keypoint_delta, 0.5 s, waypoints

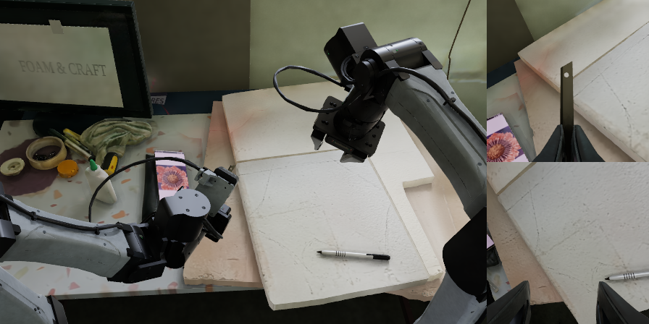R 152 595 557, -17 94 28, 89 27 -37, 46. L -47 698 548, 36 29 89, 86 27 -43, 8. Camera 844, 0 75 66, 100 0 0

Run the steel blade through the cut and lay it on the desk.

R440515518489492495458498488 L519506519522487490541486488
